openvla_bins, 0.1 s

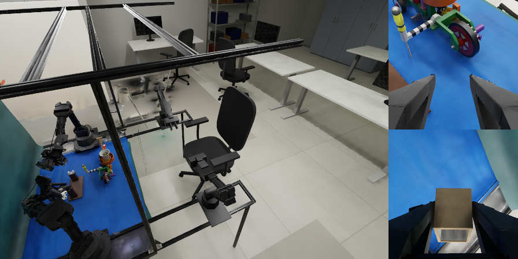R -968 230 1305, -59 54 60, -80 -51 -32, 31. L -737 326 1104, 31 -18 93, 94 22 -27, 31. Camera 1182, 0 -77 -63

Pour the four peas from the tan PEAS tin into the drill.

123 133 134 136 138 123 0 128 128 128 128 128 128 124
